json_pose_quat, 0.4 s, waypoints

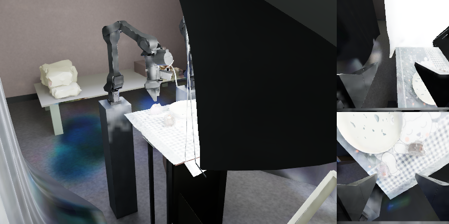R 287 -136 109, 14 6 -99, 82 -56 9, 86. L 355 250 295, 79 -1 -61, -1 -100 2, 86. Camera 1393 -681 570, -80 44 -40, 48 88 0
{"right": {"position": [0.287, -0.136, 0.109], "rotation": [0.008, 0.881, 0.468, 0.077], "gripper": 0.086}, "left": {"position": [0.355, 0.250, 0.295], "rotation": [0.009, 0.898, 0.001, 0.440], "gripper": 0.086}}

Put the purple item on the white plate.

{"right": {"position": [0.254, -0.120, 0.079], "rotation": [-0.003, 0.818, 0.576, -0.015]}, "left": {"rotation": [0.009, 0.898, 0.002, 0.441]}}
